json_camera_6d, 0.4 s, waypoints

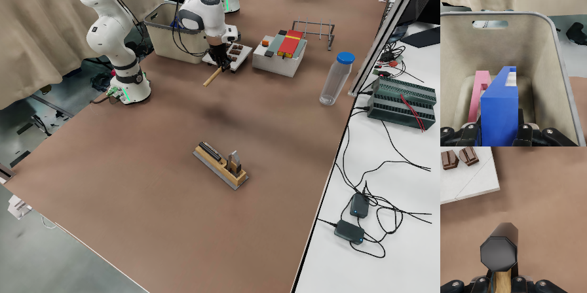R 9 -382 1158, 13 41 90, 75 56 -36, 19. L -180 -756 1338, -59 22 78, 41 -75 52, 33. Camera 851, -3 -59 -81
{"right": {"position": [0.009, -0.382, 1.158], "rotation": [0.649, -0.725, 0.230, 0.748, 0.556, -0.362], "gripper": 0.019}, "left": {"position": [-0.180, -0.756, 1.338], "rotation": [-0.697, -0.622, -0.356, 0.406, -0.752, 0.519], "gripper": 0.033}}

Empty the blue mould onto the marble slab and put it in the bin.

{"right": {"position": [-0.005, -0.314, 1.190], "rotation": [0.718, -0.641, 0.272, 0.691, 0.607, -0.394], "gripper": 0.000}, "left": {"position": [-0.172, -0.732, 1.360], "rotation": [-0.712, -0.612, -0.343, 0.389, -0.751, 0.534], "gripper": 0.001}}
